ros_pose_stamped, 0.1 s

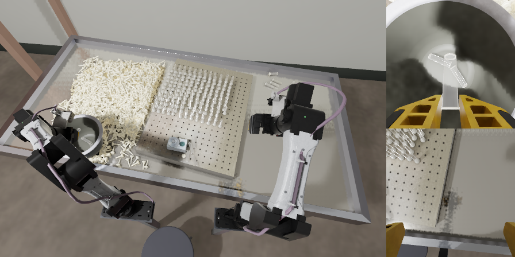R 272 -272 351, 45 0 -89, 1 -100 1, 94. L 262 509 161, 44 -1 -90, 0 -100 2, 14. Camera -103 -25 958, 49 2 -87, 8 -100 2
right_pose: {position: {x: 0.2719, y: -0.2720, z: 0.3507}, orientation: {x: 0.973, y: 0.006, z: 0.229, w: 0.003}}
right_gripper: {position: 0.0940}
left_pose: {position: {x: 0.2620, y: 0.5086, z: 0.1614}, orientation: {x: 0.974, y: 0.002, z: 0.228, w: 0.008}}
left_gripper: {position: 0.0145}

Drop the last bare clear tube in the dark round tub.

right_pose: {position: {x: 0.2719, y: -0.2719, z: 0.3508}, orientation: {x: 0.973, y: 0.006, z: 0.229, w: 0.003}}
left_pose: {position: {x: 0.2622, y: 0.5083, z: 0.1614}, orientation: {x: 0.973, y: 0.003, z: 0.229, w: 0.008}}
left_gripper: {position: 0.0143}
